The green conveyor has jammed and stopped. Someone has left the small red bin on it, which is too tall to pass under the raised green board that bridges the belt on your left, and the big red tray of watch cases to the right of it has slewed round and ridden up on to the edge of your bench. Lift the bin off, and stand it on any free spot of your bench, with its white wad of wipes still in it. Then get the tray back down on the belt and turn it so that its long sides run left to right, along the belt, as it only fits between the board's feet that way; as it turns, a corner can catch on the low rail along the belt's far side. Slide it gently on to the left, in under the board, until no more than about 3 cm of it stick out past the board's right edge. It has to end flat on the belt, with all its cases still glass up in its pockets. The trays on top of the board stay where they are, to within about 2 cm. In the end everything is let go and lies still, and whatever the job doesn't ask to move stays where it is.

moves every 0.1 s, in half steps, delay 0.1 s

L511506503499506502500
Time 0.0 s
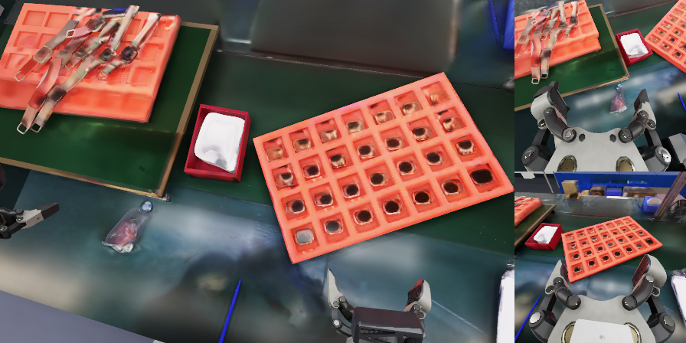C572 R525624253510527596599499489121e503603115 L385618288542556572586500449121e361609169

L520512505499510504500
L545526513496522509485
L565540518493534512485
L587552524492546517473
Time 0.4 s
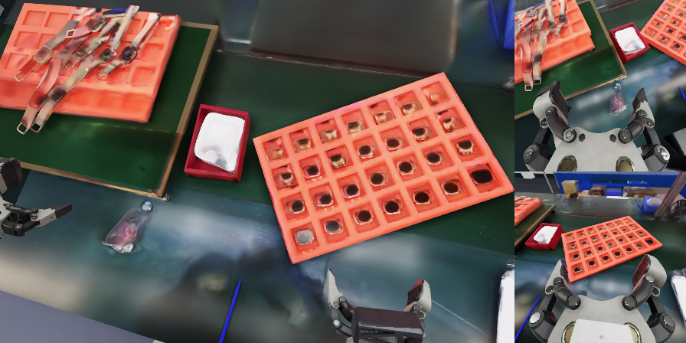C572 R525624253510527596599499489121e503603115 L396625290550562560575504434104e358610179

L600560527491552519481
L607562529491554519471
L606560532491554519480
L606560532491554521471e487476644
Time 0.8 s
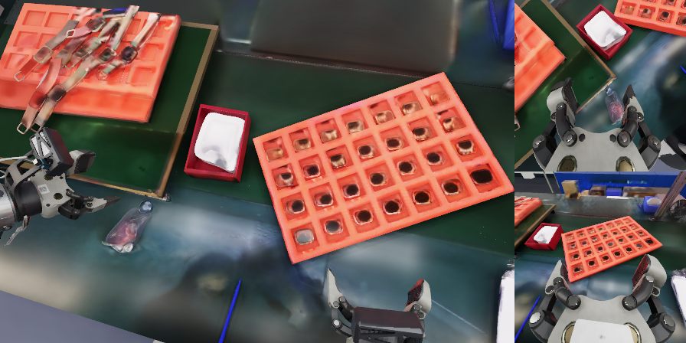C572 R525624253510527596599499489121e503603115 L417638295559573534543507410070e355609202

L606558534491554521481e501466651
L603562530490556523472
L604560532489554522481
L597550530492548517473
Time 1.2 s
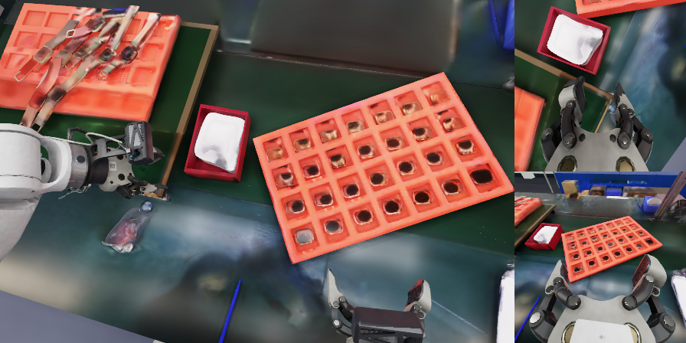C572 R525624253510527596599499489121e503603115 L435650300556582508509504400040e359602226

L582542528493540514482e532406634
L541530522498528515490
L515520519500516515500
L508508508500508506500
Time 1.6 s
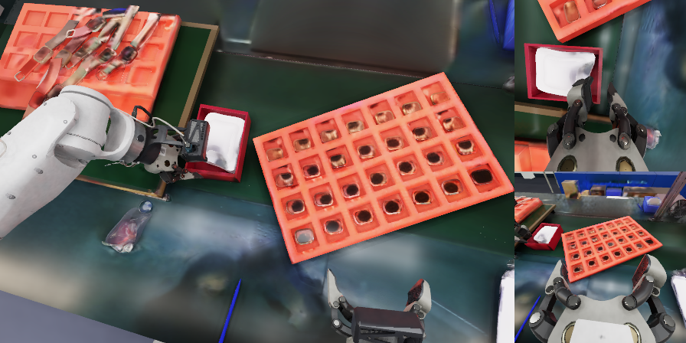C572 R525624253510527596599499489121e503603115 L447657303550587494488500401023e367591245

L505502503
hold
hold
hold
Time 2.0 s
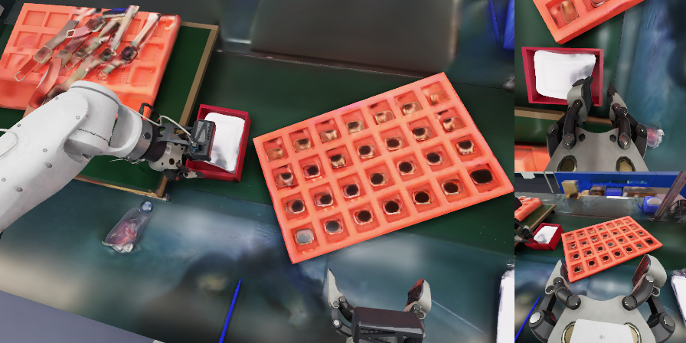C572 R525624253510527596599499489121e503603115 L447657303549587493487500401023e368589247

hold
L499504502
L499508502
L498522501
L500532500e501488510
L501538498e503486512
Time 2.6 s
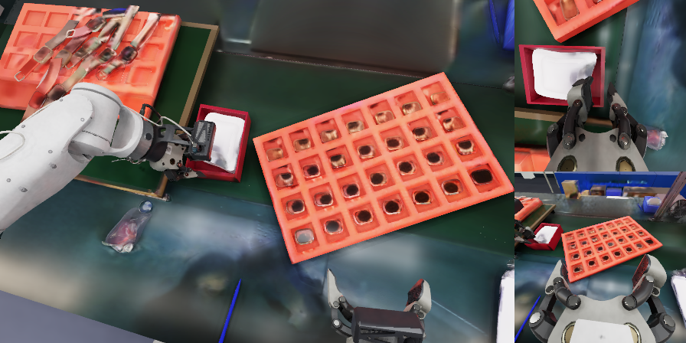C572 R525624253510527596599499489121e503603115 L448661303550586493487500401023e369589248

L494540502
L494534502
L501526498
L501516496500500500477e501484512
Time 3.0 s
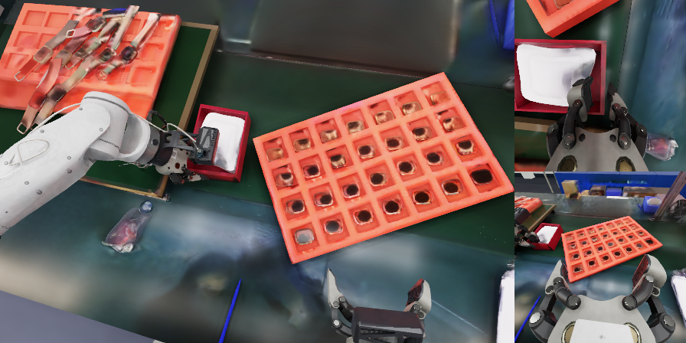C572 R525624253510527596599499489121e503603115 L447667304550587493487500401018e370587250

L501508496500500500477e496478516
L495502503501502502488
L497500503500500500492
L498484501500500500492
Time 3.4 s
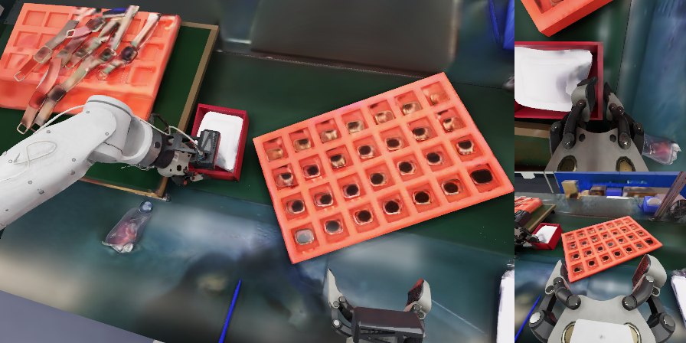C572 R525624253510527596599499489121e503603115 L447668304550587493486500401009e369584251

L500470500500500500492e483474513
L504454501e479466516
L501446504
L501456504
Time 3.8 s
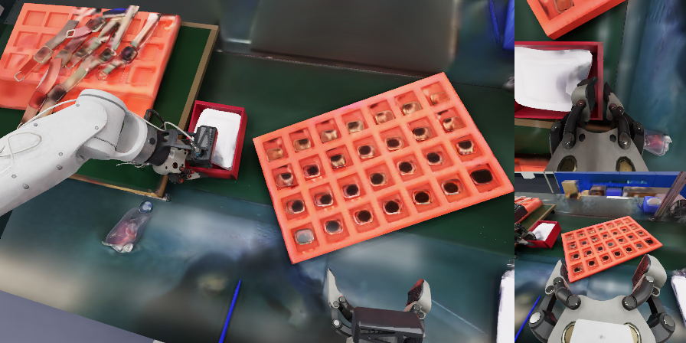C572 R525624253510527596599499489121e503603115 L447660303549587493486499401009e366581253

L503466503
L502482501
L505490503e498486507
L504496501e500488506
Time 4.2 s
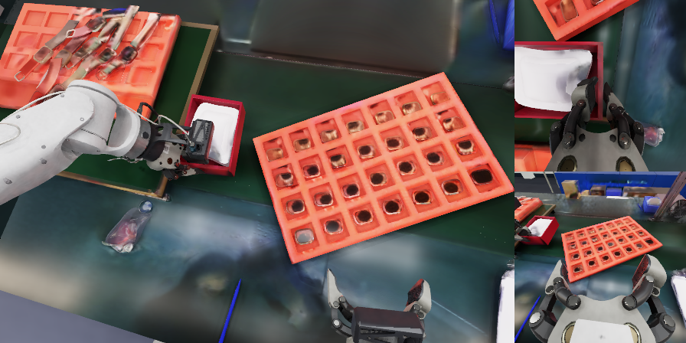C572 R525624253510527596599499489121e503603115 L447657303549587493486499401009e364579253

hold
hold
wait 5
L497500488
L494500477
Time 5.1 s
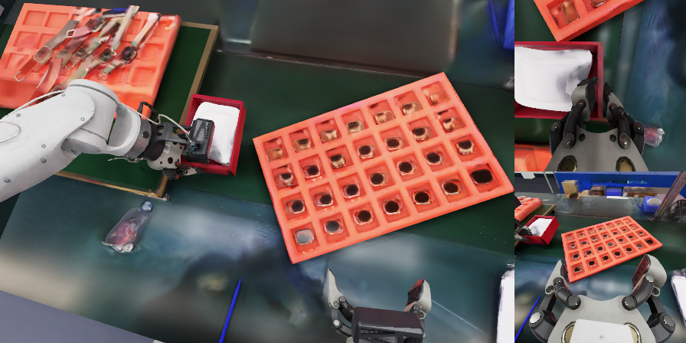C572 R525624253510527596599499489121e503603115 L447656303550586493487500401009e361577253

L484504442
L480506416
L472506387
L470504371498504501492
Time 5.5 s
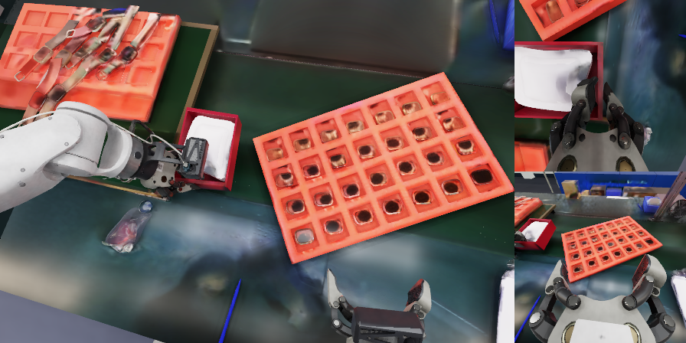C572 R525624253510527596599499489121e503603115 L443656286550586494487501401009e350577247

L468506364
L468506364
L468506364
L468504364498504501492
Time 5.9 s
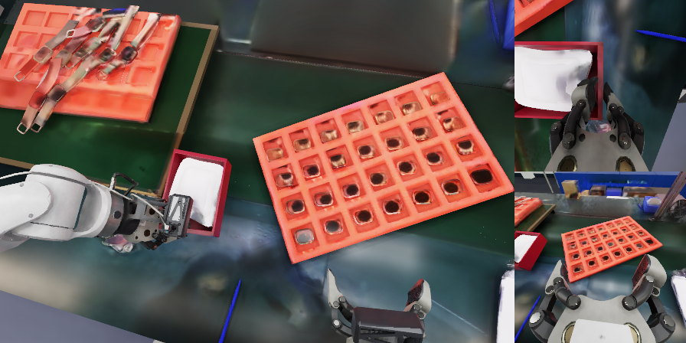C572 R525624253510527596599499489121e503603115 L438656264550586494486501401009e338575239

L469508370
L471512377
L475522401498504501492e472508456
L482530424e484514465
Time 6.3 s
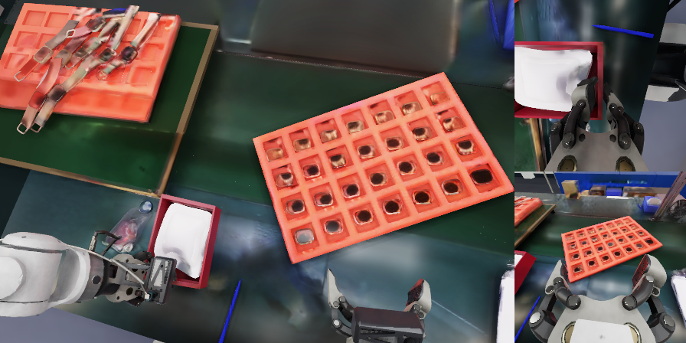C572 R525624253510527596599499489121e503603115 L432658241550587493484501401009e330574231

L491536457
L494536479
L496528493
L499520496
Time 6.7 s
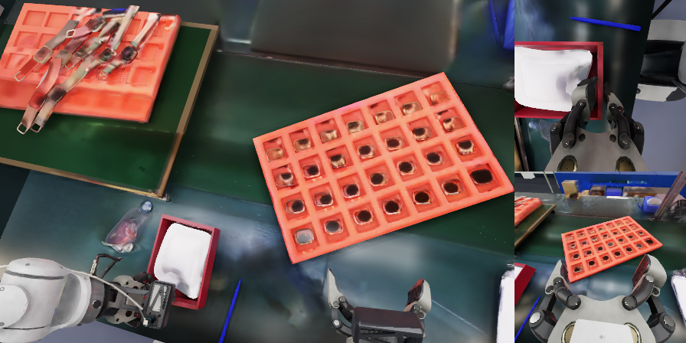C572 R525624253510527596599499489121e503603115 L431664236550586492484500401009e329576227

L501512496498500501516
L499508498499500502516
L499504496499500502514
L499504498
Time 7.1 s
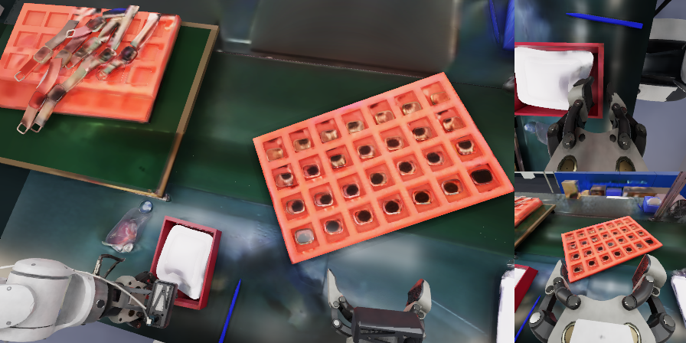C572 R525624253510527596599499489121e503603115 L431665236549587492484500401023e330577227

hold
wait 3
R505504505499502504500 L498492499
R512508507498506509500 L498480499
R529516517495512520482 L507458502
